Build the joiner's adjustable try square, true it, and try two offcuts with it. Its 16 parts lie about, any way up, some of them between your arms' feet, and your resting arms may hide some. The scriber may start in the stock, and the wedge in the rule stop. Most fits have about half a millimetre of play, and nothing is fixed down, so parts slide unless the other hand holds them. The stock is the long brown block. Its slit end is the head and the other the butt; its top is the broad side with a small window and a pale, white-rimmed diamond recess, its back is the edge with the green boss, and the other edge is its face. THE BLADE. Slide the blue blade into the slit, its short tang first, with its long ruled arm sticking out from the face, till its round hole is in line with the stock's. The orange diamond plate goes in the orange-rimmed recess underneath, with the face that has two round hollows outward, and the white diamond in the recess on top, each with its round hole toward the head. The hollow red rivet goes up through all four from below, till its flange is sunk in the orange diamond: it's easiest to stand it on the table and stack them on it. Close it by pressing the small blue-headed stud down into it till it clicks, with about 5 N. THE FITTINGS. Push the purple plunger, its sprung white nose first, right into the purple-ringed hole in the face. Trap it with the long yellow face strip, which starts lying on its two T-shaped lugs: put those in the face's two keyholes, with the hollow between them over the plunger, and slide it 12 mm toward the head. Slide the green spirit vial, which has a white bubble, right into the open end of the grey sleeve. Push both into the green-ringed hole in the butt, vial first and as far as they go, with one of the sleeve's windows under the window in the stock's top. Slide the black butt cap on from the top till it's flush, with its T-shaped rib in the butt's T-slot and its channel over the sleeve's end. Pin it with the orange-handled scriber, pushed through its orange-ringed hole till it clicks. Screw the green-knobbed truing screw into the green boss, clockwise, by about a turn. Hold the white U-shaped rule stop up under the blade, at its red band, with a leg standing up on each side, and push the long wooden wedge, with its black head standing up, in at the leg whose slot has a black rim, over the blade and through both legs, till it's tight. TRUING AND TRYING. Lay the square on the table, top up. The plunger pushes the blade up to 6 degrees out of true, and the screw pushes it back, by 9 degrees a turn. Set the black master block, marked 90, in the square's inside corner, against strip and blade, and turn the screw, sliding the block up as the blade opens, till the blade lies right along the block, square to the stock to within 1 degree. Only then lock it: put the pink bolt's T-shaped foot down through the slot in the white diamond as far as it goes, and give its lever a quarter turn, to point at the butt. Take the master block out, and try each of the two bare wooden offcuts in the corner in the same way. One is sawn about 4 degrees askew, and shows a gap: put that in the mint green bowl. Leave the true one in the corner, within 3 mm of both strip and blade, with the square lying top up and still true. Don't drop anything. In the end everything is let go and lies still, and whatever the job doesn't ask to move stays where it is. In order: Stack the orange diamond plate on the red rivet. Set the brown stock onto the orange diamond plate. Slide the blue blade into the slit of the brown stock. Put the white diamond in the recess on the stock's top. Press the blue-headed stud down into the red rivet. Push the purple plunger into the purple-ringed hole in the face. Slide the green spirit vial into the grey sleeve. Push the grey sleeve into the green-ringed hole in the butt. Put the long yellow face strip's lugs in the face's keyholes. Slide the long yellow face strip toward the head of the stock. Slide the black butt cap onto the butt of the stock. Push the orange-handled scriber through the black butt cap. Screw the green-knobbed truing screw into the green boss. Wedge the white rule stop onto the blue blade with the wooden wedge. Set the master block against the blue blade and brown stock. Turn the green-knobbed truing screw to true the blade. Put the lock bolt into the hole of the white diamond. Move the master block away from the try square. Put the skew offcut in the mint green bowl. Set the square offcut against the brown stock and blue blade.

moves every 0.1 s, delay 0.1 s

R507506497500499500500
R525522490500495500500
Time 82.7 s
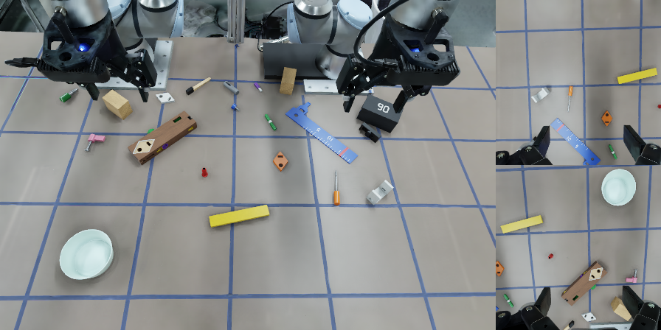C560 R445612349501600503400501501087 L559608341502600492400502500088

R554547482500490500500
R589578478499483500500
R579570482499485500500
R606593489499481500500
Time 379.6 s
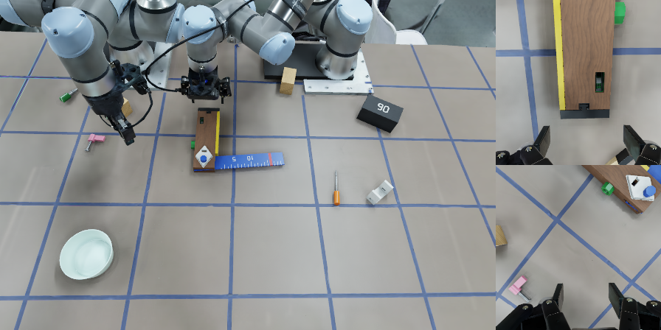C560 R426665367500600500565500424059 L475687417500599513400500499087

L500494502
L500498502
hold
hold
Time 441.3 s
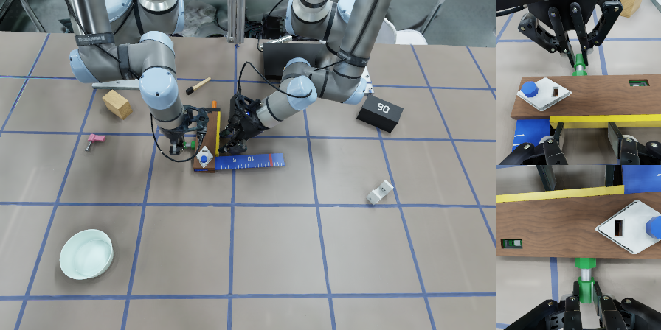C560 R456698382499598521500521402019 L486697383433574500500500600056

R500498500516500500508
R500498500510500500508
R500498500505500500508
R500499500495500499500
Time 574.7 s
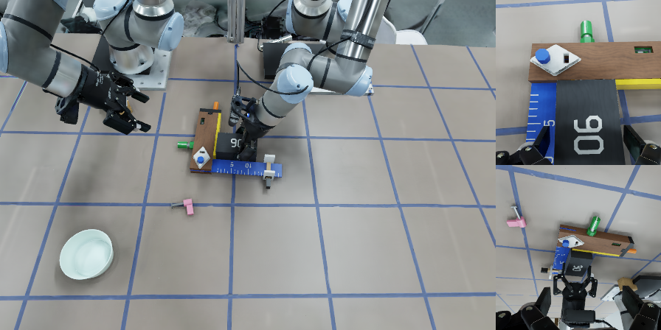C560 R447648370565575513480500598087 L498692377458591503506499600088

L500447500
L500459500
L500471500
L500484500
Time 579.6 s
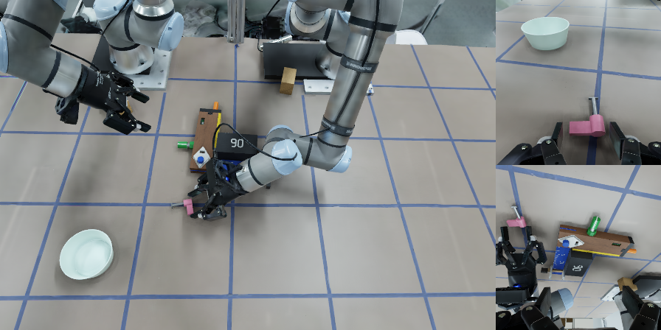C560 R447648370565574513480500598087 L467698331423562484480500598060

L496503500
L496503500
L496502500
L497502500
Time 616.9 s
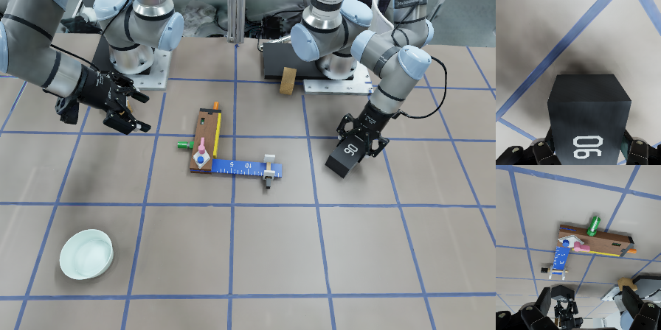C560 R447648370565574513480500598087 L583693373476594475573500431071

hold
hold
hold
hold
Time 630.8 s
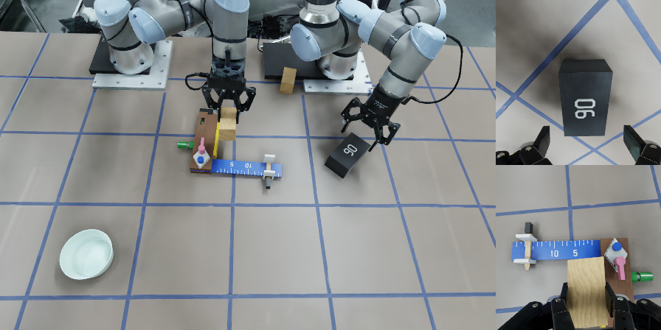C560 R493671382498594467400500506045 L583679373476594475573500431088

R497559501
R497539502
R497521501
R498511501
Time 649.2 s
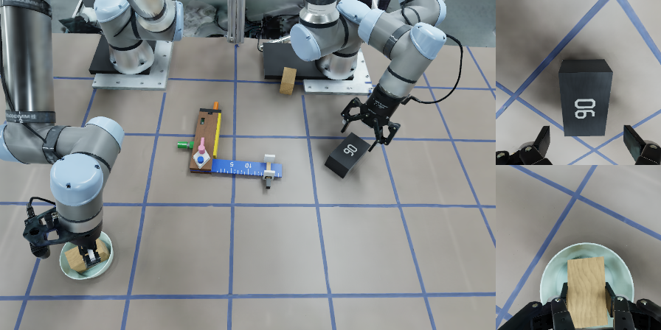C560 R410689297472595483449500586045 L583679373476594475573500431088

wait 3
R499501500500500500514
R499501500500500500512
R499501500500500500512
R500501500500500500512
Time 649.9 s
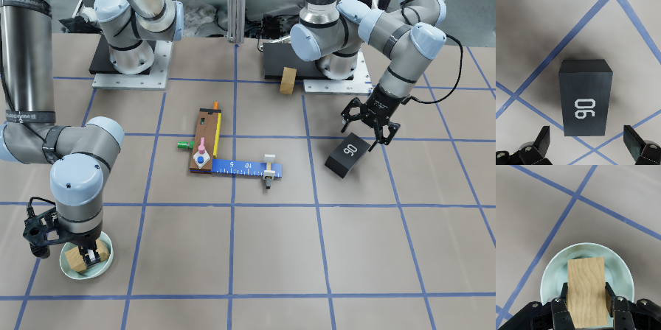C560 R410689297472595483449500586046 L583679373476594475573500431088

R500501501500500500508
hold
R499489501
R499476502
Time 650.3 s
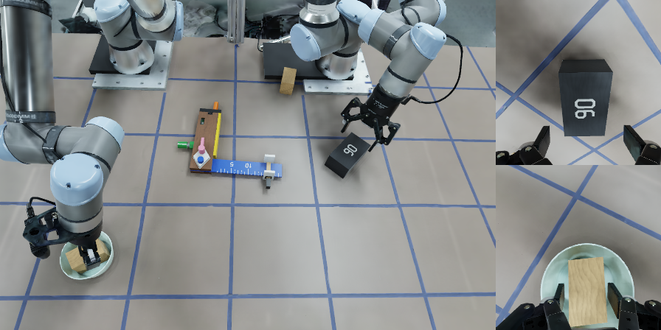C560 R410689297472595483449500586056 L583679373476594475573500431088

R499464502
R499453501
R499449500500500500531
R499447500500500500531
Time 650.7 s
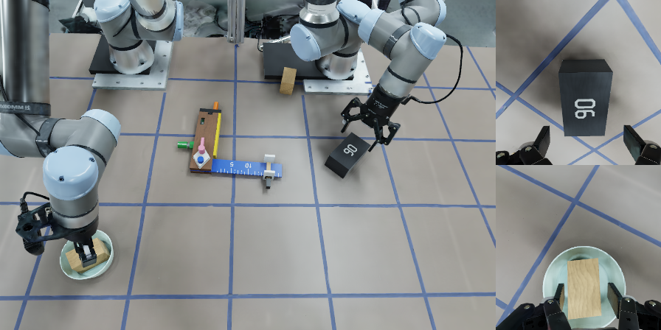C560 R410682297472595484449500586056 L583679373476594475573500431088

R499458500500500500531
R500470500500500500530
R500481500500500500516
R500489500
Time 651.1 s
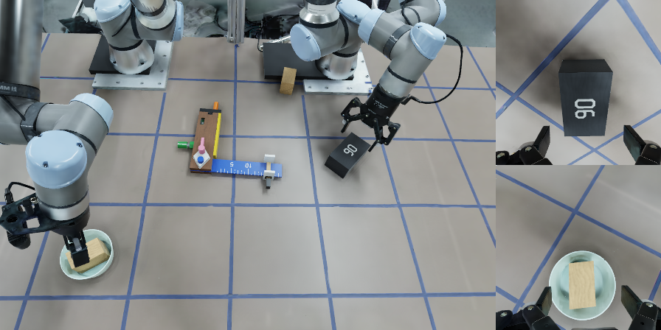C560 R409672298472595484449500586087 L583679373476594475573500431088

R500493499
R500495499
R500497499
hold
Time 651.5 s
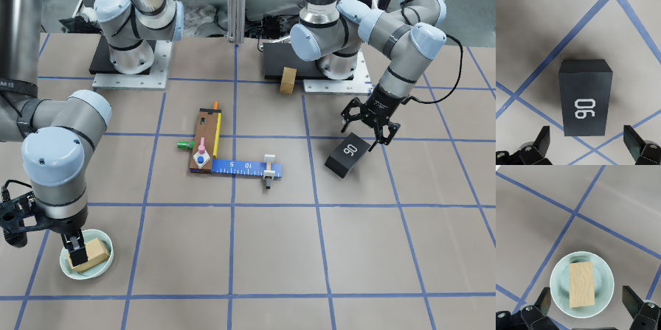C560 R409670297472595484449500586087 L583679373476594475573500431088

hold
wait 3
L498500501
L491501505503498501500
L481503511506497502500
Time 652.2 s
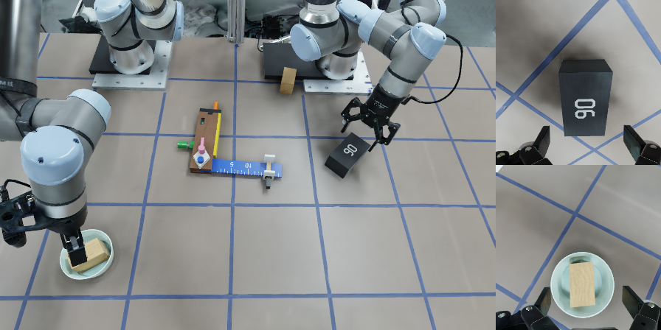C560 R409670297472595484449500586087 L582679373476594475573500431088

L468505520509495503500
L456506529513493503500
L445507539517491503500
L437508550520489502500
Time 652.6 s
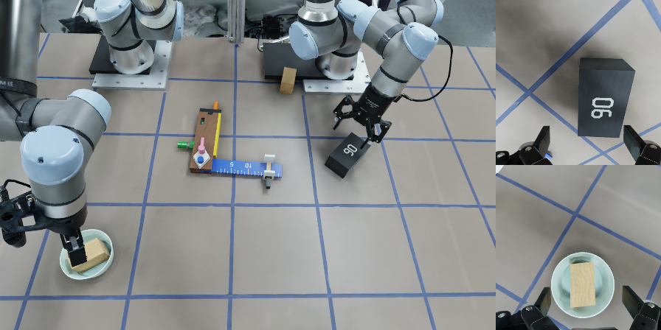C560 R409670297472595484449500586087 L574680378475595482576508435088

L433508561523487501500
L432508571525486499500
L435508580526485496500
L440507587526485493500
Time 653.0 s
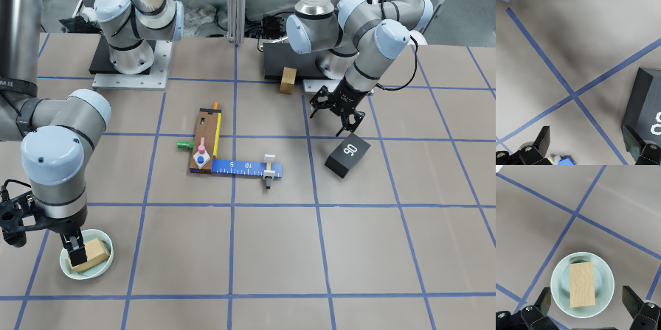C560 R409670297472595484449500586087 L560682391475597496581518445088

L447506593525485489500
L455505596524485486500
L465503596522486484500
L474502594520486482500
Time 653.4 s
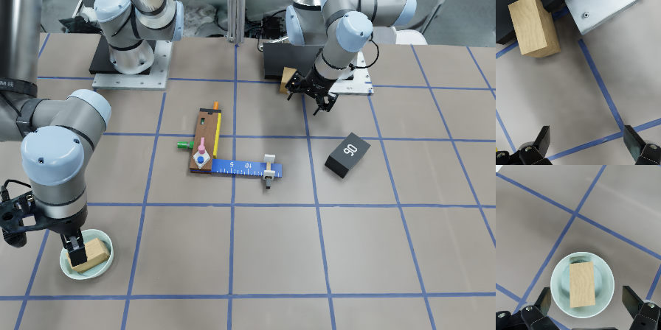C560 R409670297472595484449500586087 L547683412482597514589522460088

L483501589517488481500
L491500582514489481500
L497499573511491481500
L501499562509492483500
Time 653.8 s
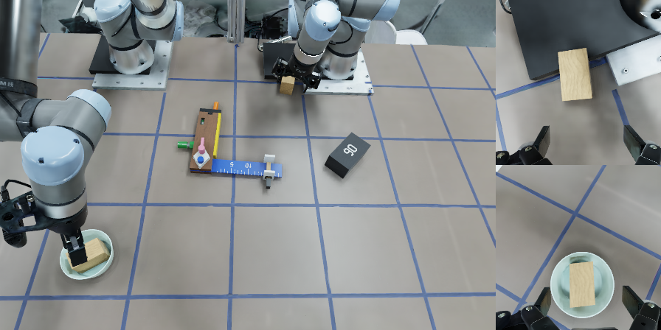C560 R409670297472595484449500586087 L542683434495596527595513473088

L503498550506494486500
L504499536504495489500
L503499523502497493500
L502500513501498496500
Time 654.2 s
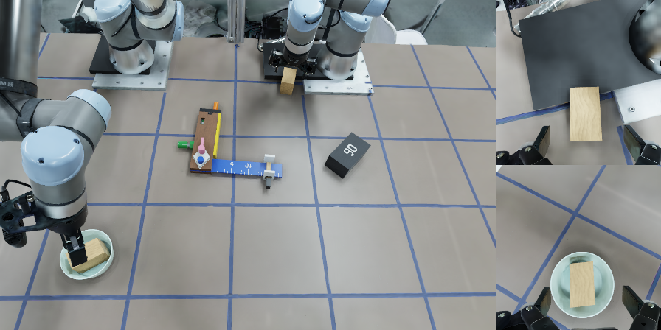C560 R409670297472595484449500586087 L542683447505594533598502479088

L502500507
L501500504
L501500502
hold
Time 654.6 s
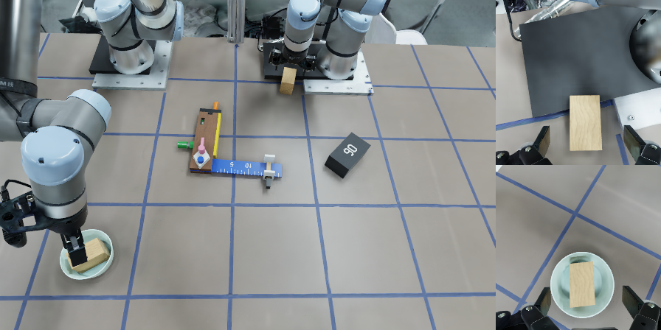C560 R409670297472595484449500586087 L543683449507594533598500480088

hold
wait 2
L500504500500500500476
L500507500500500500476
L500507499500500500476
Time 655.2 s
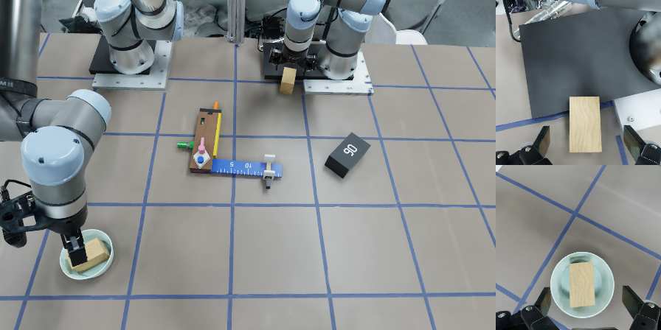C560 R409670297472595484449500586087 L543683449507594533598500480087

L500508499
L500509499500500500493
L500508499
L500509500
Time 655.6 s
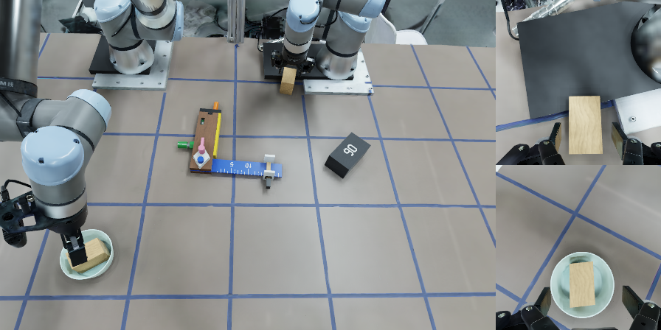C560 R409670297472595484449500586087 L543685449507594533598500480063

L500508500
L500508500
L500507500
L500507500
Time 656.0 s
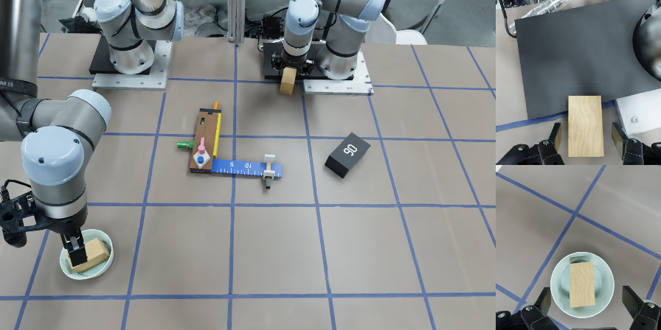C560 R409670297472595484449500586087 L543687449507594533598500480064

L500506500
L500506501
L500505501
L500505501
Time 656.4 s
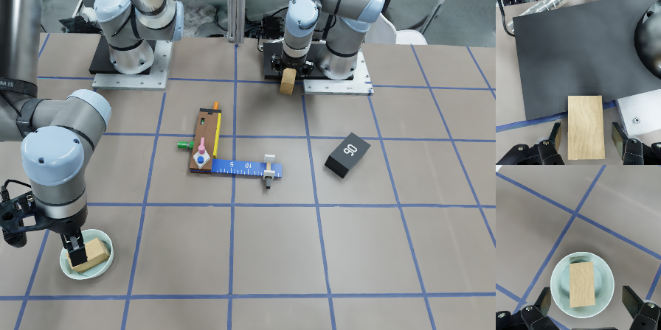C560 R409670297472595484449500586087 L543689449507594533598500480064

L500504501
L500503500
L500503501
L499503501
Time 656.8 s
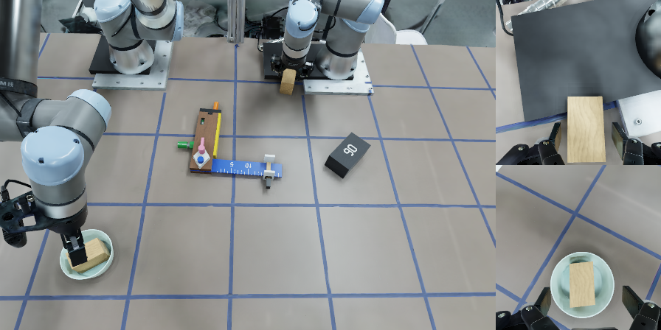C560 R409670297472595484449500586087 L543690450507594533598500480064

L499504501
L500504501
L500504501
L500504501
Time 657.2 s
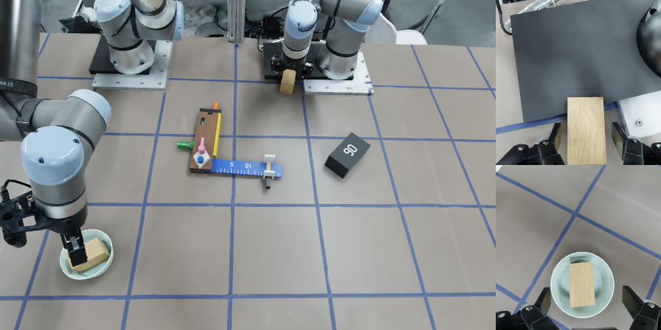C560 R409670297472595484449500586087 L543690450507594533598500480064

L500504501
L500503500
hold
hold
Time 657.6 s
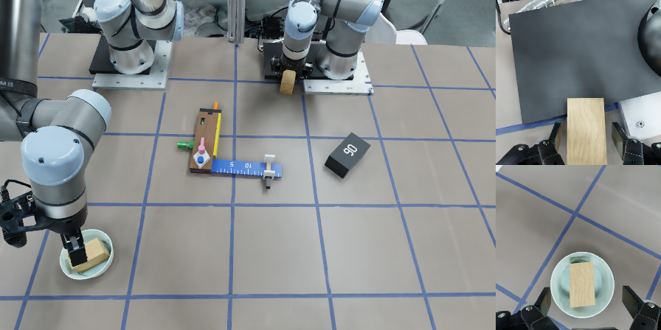C560 R409670297472595484449500586087 L543691450507594533598500480064

hold
hold
L499500500500500500460
L499500500500500500460
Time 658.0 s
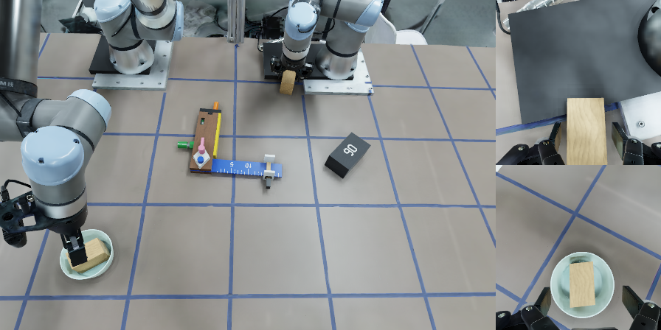C560 R409670297472595484449500586087 L543691450507594533598500480064

L499500500500500500460
hold
L500500500500500500460
L500498500500500500460
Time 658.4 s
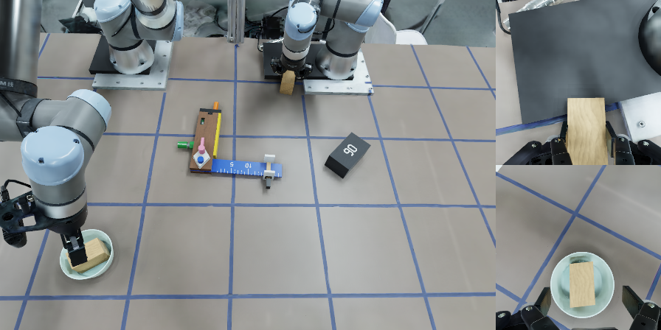C560 R409670297472595484449500586087 L543691450507594534598500480045

L500498500500500500460
L500498500500500500460
L500498499
hold
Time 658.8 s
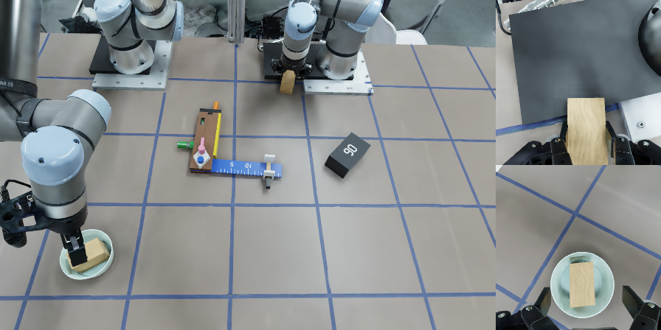C560 R409670297472595484449500586087 L543691451507594534598500480045

hold
hold
L500485500
L500470500
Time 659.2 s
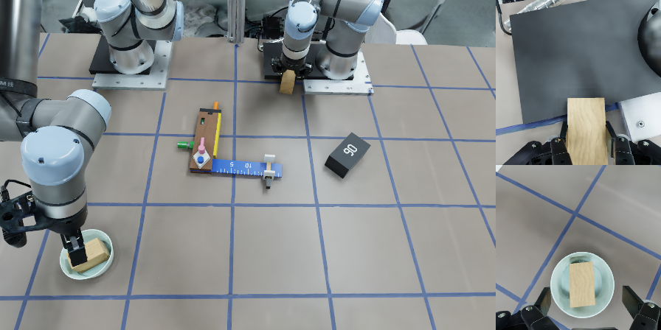C560 R409670297472595484449500586087 L543691450507594534598500480045

L500456500
L500447500
L501457500
L501470501
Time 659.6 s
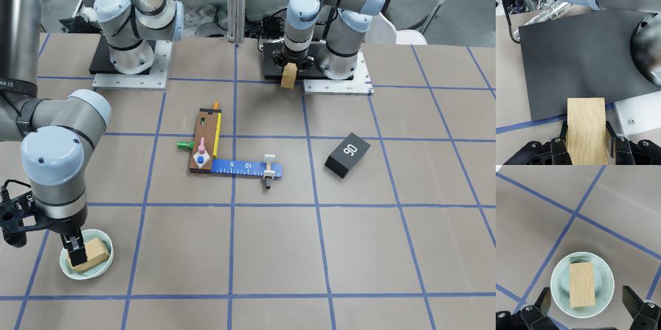C560 R409670297472595484449500586087 L543680450507594534598500480045

L501483501
L500492501
L500496500
hold
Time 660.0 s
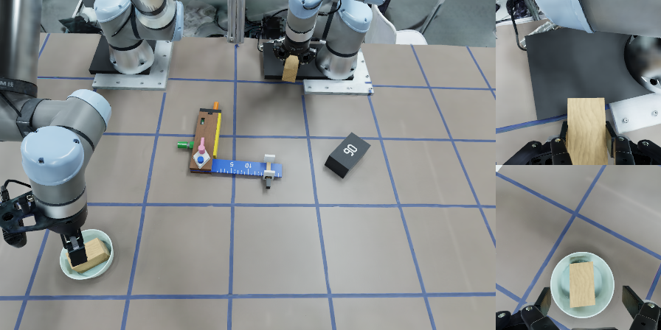C560 R409670297472595484449500586087 L543676450507594534598500480045

hold
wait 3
L498499497
L493495487
L485489471500499500490
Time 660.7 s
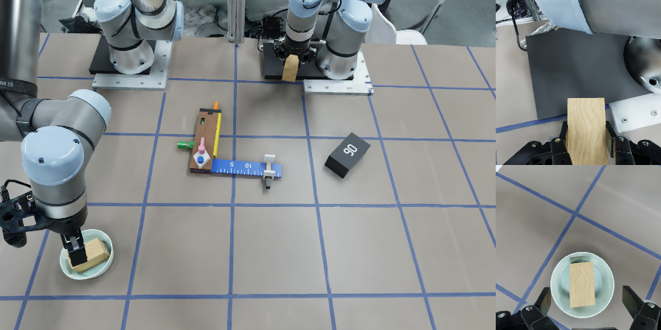C560 R409670297472595484449500586087 L543676450507594534598500480045

L474484452500497500490
L462481433499496500490
L450482415499495500490
L439487401499494500490
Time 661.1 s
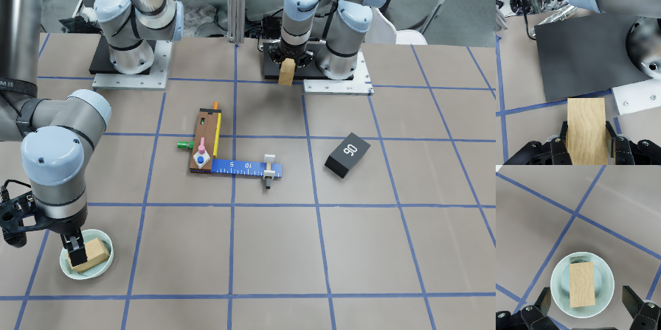C560 R409670297472595484449500586087 L536671438506594533598500482045

L429497391499494500490
L443501414499495500490
L438512412499495501490
L434522412500495501490
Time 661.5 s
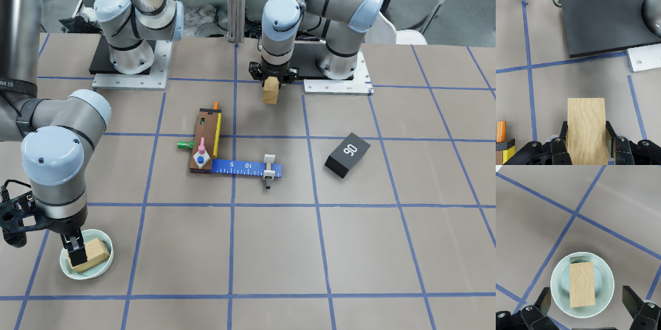C560 R409670297472595484449500586087 L521670414505594533599499487045

L428531409500494501490
L426540411500494500490
L430544420500495500490
L440543435500496500490
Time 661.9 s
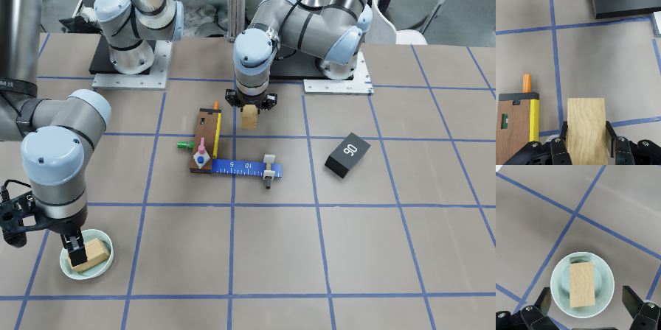C560 R409670297472595484449500586087 L504677393503594533600500492045

L455535453500497500490
L470524470
L483515483
L491508491
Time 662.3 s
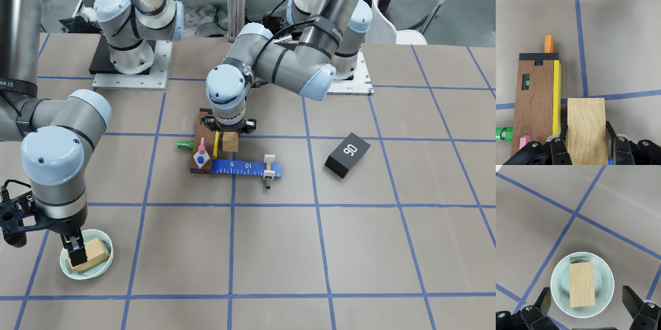C560 R409670297472595484449500586087 L493685382502594533600500494045

L496504496
L498502498
hold
hold
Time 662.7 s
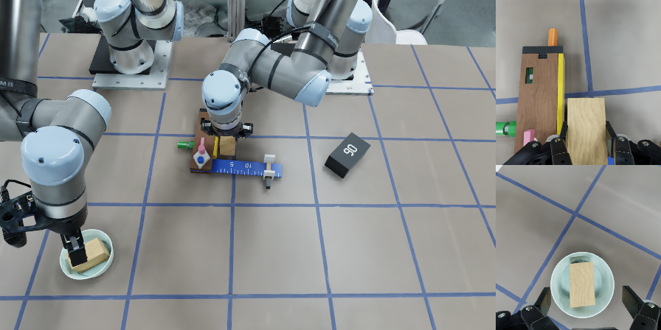C560 R409670297472595484449500586087 L492686381502594533600500494045

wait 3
L500500500
L499501500
L499502499
L498503499
L498503498
L498503498
L498503498
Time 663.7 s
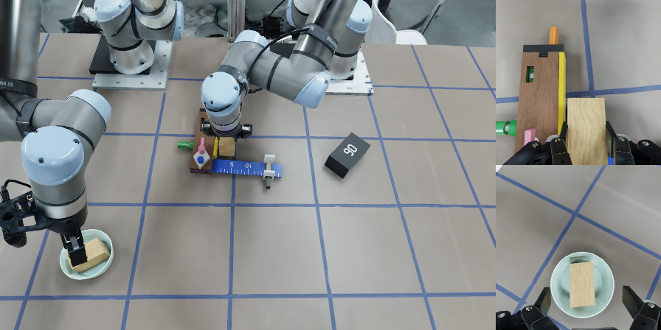C560 R409670297472595484449500586087 L492687381502594533600500494045

L498503498
L498503499
L498503499
L498503499
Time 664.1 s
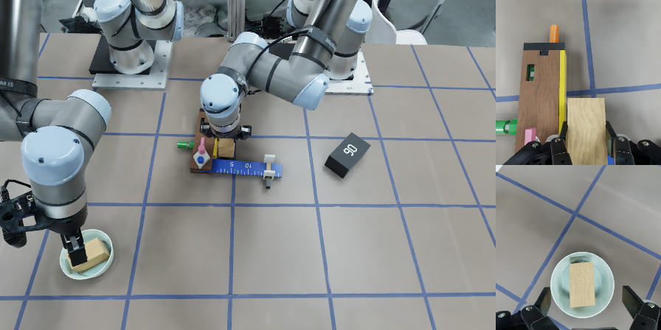C560 R409670297472595484449500586087 L491687381502594533600500494045

L498503498
L498503498
L498503498
L499503499
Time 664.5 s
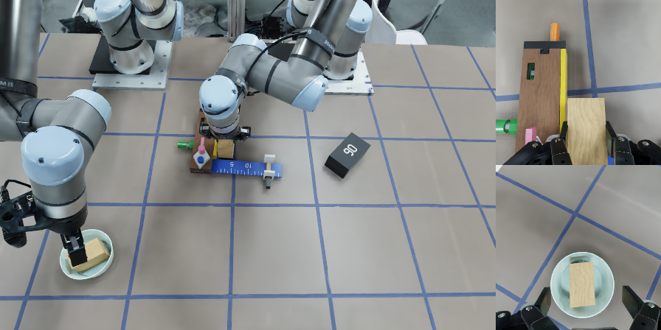C560 R409670297472595484449500586087 L491688380502594533600500494045

L499503499
L499503499
L499504499
L499504499
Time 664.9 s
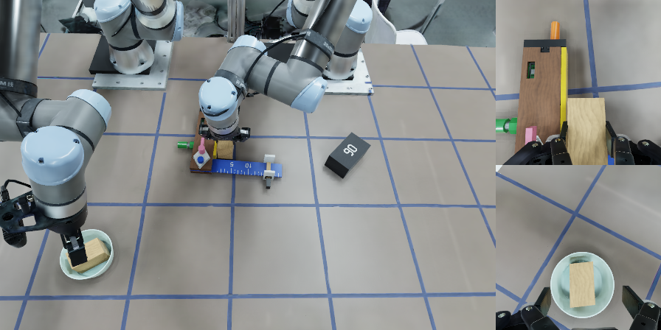C560 R409670297472595484449500586087 L491689380502594533600500494045

L499504499
L499503499
L499503499
L499503499
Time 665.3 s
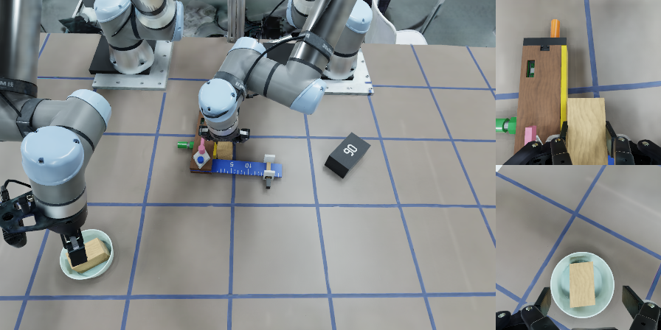C560 R409670297472595484449500586087 L490690380502594533600500494045

L499504499
L499504499
L499504499
L499504500
